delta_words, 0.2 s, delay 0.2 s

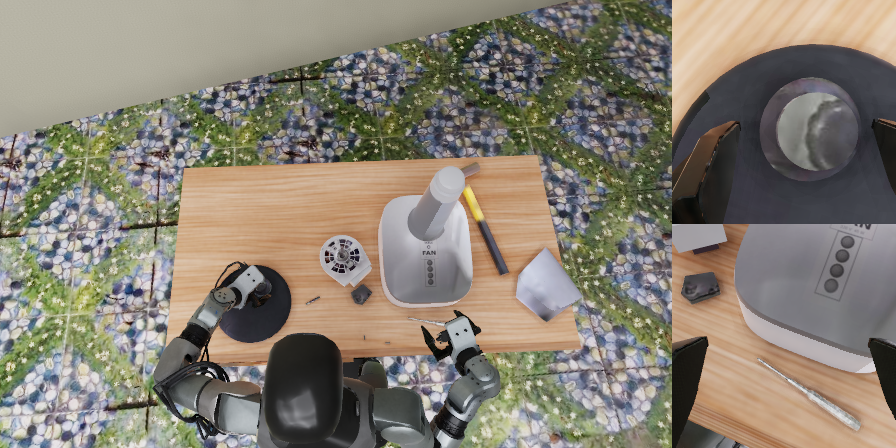R 235 989 109, -32 59 74, 92 1 39, 82. L -224 1111 218, 44 81 38, 66 0 -76, 67. Camera 1169, -1 94 34, 100 1 0

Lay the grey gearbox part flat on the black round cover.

R right 0 L right 47 up 48 near 11 tipaway 3 ccw 2 tipright 3 open 1
